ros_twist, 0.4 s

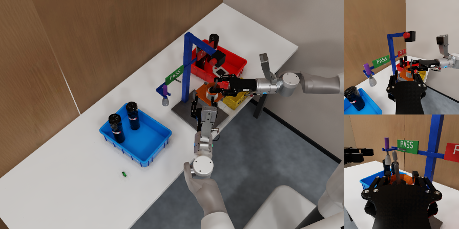R 553 -53 235, 73 68 1, 68 -73 0, 42. L 535 50 264, 63 -78 0, -78 -63 1, 48. Camera 168 610 1183, 37 -40 -84, -73 -68 0

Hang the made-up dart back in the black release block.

right_twist: {linear: {x: 0.022, y: 0.020, z: 0.000}, angular: {x: 0.00, y: 0.00, z: 0.00}}
right_gripper: {position: 0.042}
left_twist: {linear: {x: 0.000, y: 0.000, z: 0.000}, angular: {x: 0.00, y: 0.00, z: 0.00}}
left_gripper: {position: 0.048}
